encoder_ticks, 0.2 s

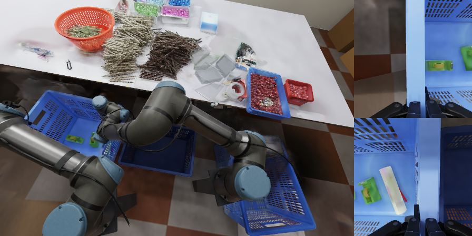R joints -31 -161 -64 -41 92 80, 520 315 -227, 2 6 -100, -36 -93 -7, 5. L joints -36 -166 -49 -56 83 76, 616 878 -228, 10 -12 -99, -36 -93 7, 6. Camera 50 13 739, 42 -16 -89, -19 -98 9
1691,216,1323,1581,3094,2959,5,1641,154,1490,1411,2989,2909,6

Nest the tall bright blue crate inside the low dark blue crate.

1691,236,1314,1569,3094,2959,0,1641,172,1483,1400,2989,2909,0
